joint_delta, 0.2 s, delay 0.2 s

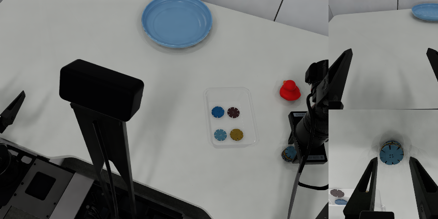R joints 8 103 -66 51 1 75, 256 -292 35, 1 0 -100, -92 -40 -1, 42. L joints 0 1 -1 0 -2 3, 123 325 116, 100 -3 -3, -3 -100 -6, 97. Camera -92 -132 690, 45 18 -87, 37 -93 0

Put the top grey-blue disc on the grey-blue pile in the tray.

R498508508486501498494
